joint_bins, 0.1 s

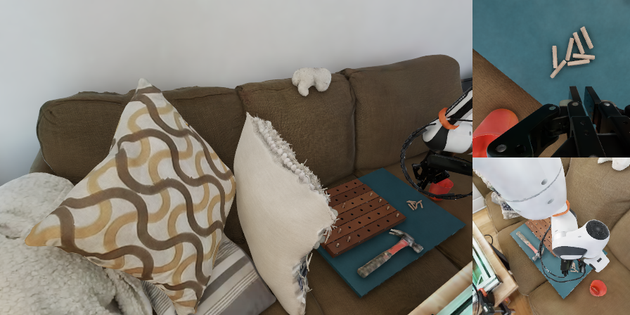R joints -42 57 3 -109 -4 164 7, 445 -337 122, -2 5 -100, 68 73 3, 13. Camera 1 733 880, 70 -37 -60, -43 -90 5

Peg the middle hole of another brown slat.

129 128 127 127 127 131 128 37
